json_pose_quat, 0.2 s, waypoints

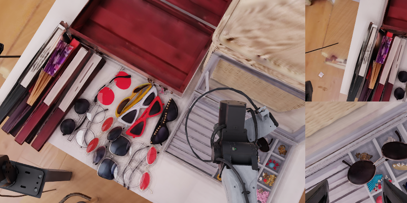R 331 -256 108, 42 -23 -88, -58 -81 -6, 58. L 272 372 317, 51 5 -86, 10 -100 0, 98. Camera 139 -82 1093, 18 7 -98, 35 -94 0
{"right": {"position": [0.331, -0.256, 0.108], "rotation": [0.047, 0.921, -0.301, 0.241], "gripper": 0.058}, "left": {"position": [0.272, 0.372, 0.317], "rotation": [0.011, -0.962, -0.046, -0.268], "gripper": 0.098}}

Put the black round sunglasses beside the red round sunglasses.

{"right": {"position": [0.337, -0.260, 0.092], "rotation": [0.055, 0.918, -0.308, 0.245]}}
